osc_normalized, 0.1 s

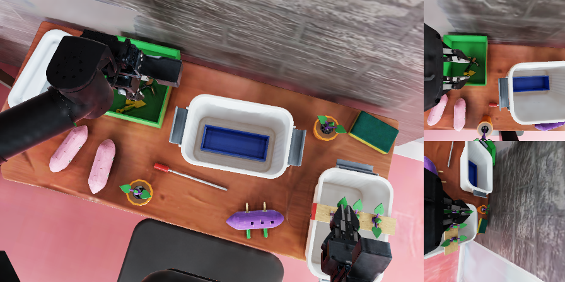R 271 -221 219, 83 7 -56, 8 -100 0, 6. L 434 264 135, 2 -11 -99, -100 -4 -1, 35. Camera 203 27 1049, 17 5 -99, 27 -96 0

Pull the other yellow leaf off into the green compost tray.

[-0.005, 0.001, 0.033, 0.000, 0.000, 0.000, 1.00, 0.000, 0.000, 0.000, 0.000, 0.000, 0.000, 0.32]
